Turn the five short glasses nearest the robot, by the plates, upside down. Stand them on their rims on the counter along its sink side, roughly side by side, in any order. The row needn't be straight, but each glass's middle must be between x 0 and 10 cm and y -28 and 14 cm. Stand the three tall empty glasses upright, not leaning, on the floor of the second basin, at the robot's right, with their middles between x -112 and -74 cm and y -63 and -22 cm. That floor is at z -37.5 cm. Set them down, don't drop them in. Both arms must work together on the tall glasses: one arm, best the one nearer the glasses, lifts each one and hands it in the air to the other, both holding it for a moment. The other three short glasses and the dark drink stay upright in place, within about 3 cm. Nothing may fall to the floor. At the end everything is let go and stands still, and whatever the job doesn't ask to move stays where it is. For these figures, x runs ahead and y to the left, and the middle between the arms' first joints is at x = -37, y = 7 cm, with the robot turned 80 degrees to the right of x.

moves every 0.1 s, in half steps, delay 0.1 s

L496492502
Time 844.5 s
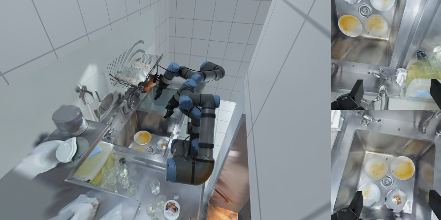C541 R475705529453588507511498599088 L495702472451587510488505401088

L488472506502502506500
L474440509504504514500
L460406517506506524500
L448374521507506530500
L441346527509506536500
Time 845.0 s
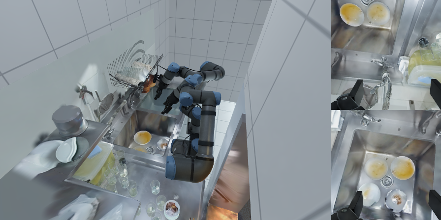C541 R475705529453588507511498599088 L489690474443581513485506401088

L437322529511508540500
L435300533513508544500
L435282533515510548500
L439268533517508550500
L447258529519508552500
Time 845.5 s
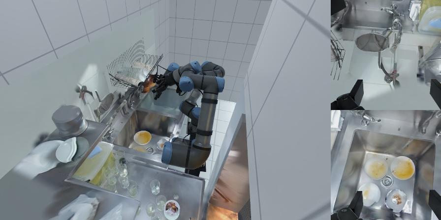C541 R475705529453588507511498599088 L475646481420555525476509403088

L455254525519508554500
L466254521521508554500
L476260514521506554500
L486268508523506550500
L496282500523504550500
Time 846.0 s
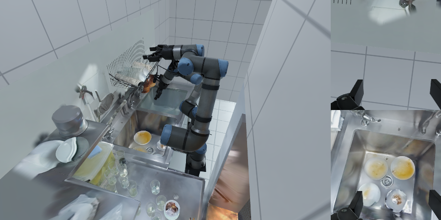C541 R475705529453588507511498599088 L466595485408517535467512406088

L504300494523504546500
L512320488523502544500
L516342486521502538500
L520366484519502534500
L520388482517502528500
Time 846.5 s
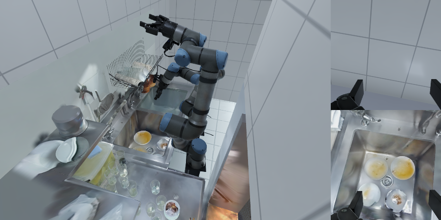C541 R475705529453588507511498599088 L467547483411473536459515410088

L518414484514502524500
L516438486510500518500
L510464492506500510500
L506484496
L502496500
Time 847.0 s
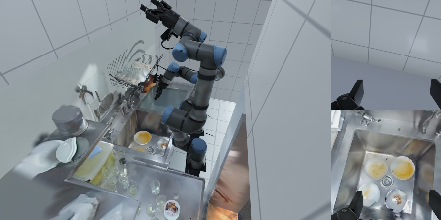C541 R475705529453588507511498599088 L470531480417456534456516412088

hold
hold
hold
hold
hold
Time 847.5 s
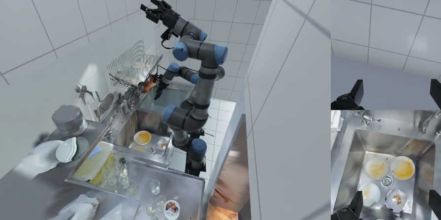C541 R475705529453588507511498599088 L471531480417456534456517412088

L496498494502500498500
L488490480510502494500
L475480459524504486500
L461472439538506479500
L446472421549508471500
L432480403557510465500
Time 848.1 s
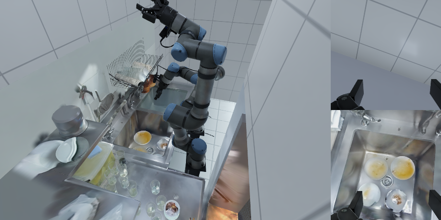C541 R475705529453588507511498599088 L465527472413459528456536417088

L418494390567512461500
L408514386573512455500
L396540384577512452500
L390570384581512446500
L392600398583512444500
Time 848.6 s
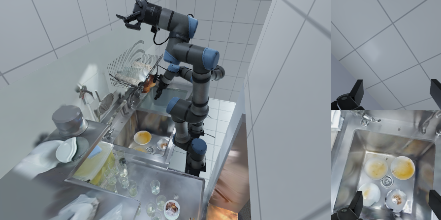C541 R475705529453588507511498599088 L445530446404479519472585456088

L396630414583512442500
L401654432581512442500
L413674450579512440500
L427684473575512439500
L444688493569510443500
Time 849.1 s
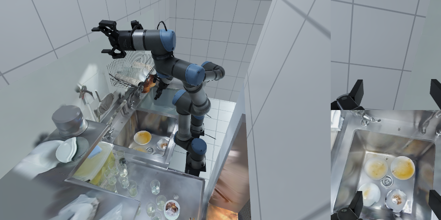C541 R475705529453588507511498599088 L422563428404512525517596520088

L458682509563508447500
L474670519557506451500
L485650526549506457500
L493626526539506465500
L500592524529504475500
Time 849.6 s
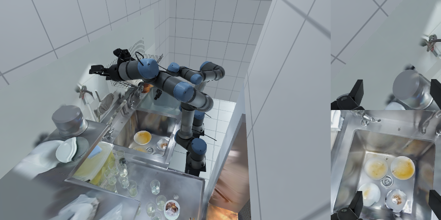C541 R475705529453588507511498599088 L414602430415533541552564557088

L500556516516502484500
L502524510508500492500
L500506504
hold
hold
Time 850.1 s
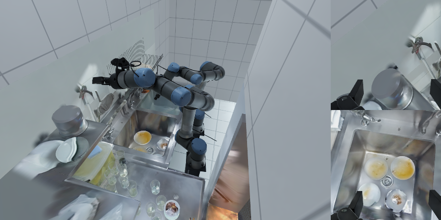C541 R475705529453588507511498599088 L414612433419537546559552562088

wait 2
L486528482500500496500
L453606435500498486500
L416716378503496474500
L436676403502498478500
L440730395505498472500
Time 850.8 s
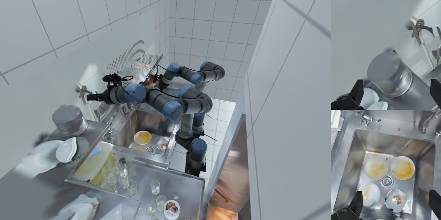C541 R475705529453588507511498599088 L404635420423544545563545563088

L448802391505500464500
L458768407505500470500
L485764432505502470500
L507776448505504468500
L509740458505504472500
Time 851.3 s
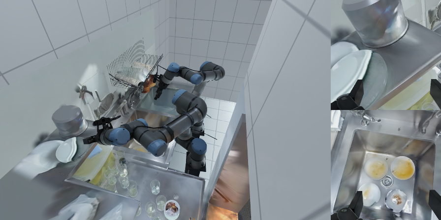C541 R475705529453588507511498599088 L396692401435560547572527564088

L518676480504504480500
L516618492502502486500
L516598494502502488500
L506524498
hold
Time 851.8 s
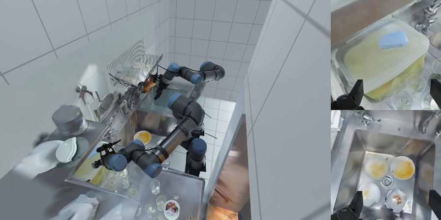C541 R475705529453588507511498599088 L399727397446567550576515563088

hold
hold
L494586496502500490500
L492740504505502470500
L494718508505502472500
L504694518503502474500
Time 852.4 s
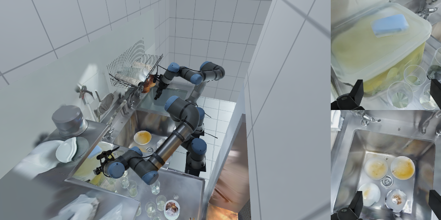C541 R475705529453588507511498599088 L398750397453571552578506562088

L504580510500500490500
L504562510500500492500
hold
hold
hold
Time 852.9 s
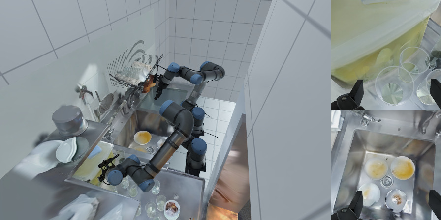C541 R475705529453588507511498599088 L399767398459574552578500562088

R498504498498502500500
R496516494492508498500
R492536488482520494500
R486556482474530491500
R480574480466540487500
R478586478460548485500
R476596480454556483500
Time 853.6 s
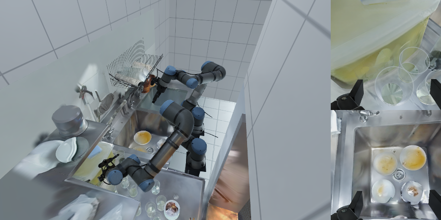C541 R473714526458591501528512595088 L399767399459575552578500562088

R476602480450562481500
R476606486446566479500
R478608492442568477500
R482604500442570475500
R488598504443572473500
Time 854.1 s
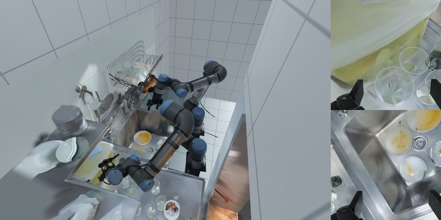C541 R467739522469592478575538554088 L399767399459575552578500562088

R494590510443570473500
R502582514443568473500
R508572518445562473500
R514560518447558473500
R518548520450552475500
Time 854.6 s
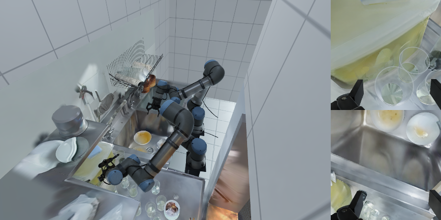C541 R467758524470583454595529490088 L399767399459575552578500562088

R520538518454546477500
R520528516460538479500
R520520514468530481500
R516514510476522488500
R510508506486514492500
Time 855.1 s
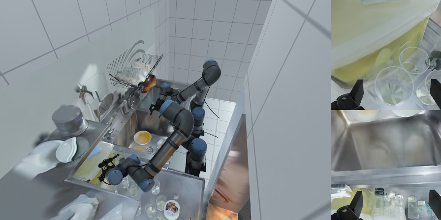C541 R471765528465571439589504454088 L399767399459575552578500562088

R504504502494506496500
hold
hold
hold
hold
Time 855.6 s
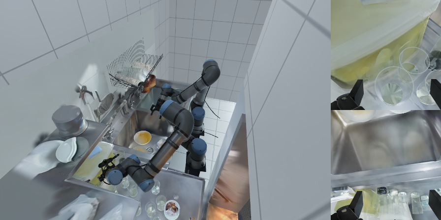C541 R472766528465570437587499450088 L399767399459575552578500562088

L498510502
L496520504
L494528506
L494530506
L496520504
L498520504
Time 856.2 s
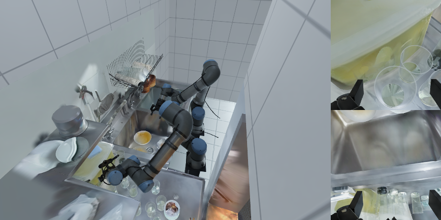C541 R472766528465570437587500450088 L398771399458575552578500562088

L498520504
L496522504
L496520504
L496518504
L498520506
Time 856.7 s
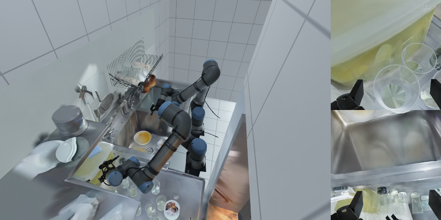C541 R472766528465570437587500451088 L397775400458575552578500562088

L498516504
L498512502500500500460
L498506500500500500460
L500504502502500500460
L500504502502500500460
